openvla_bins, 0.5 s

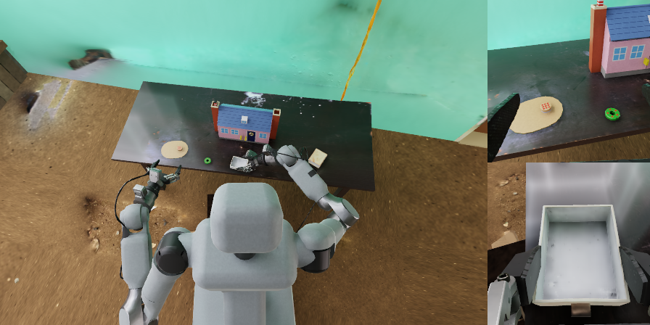R -24 6 1415, -74 13 66, 25 -85 46, 64. L -329 -1 1190, 27 -68 69, 96 23 -14, 100. Camera 1274, 1 -47 -88

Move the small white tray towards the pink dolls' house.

127 129 131 128 128 128 203 128 128 128 128 128 128 255
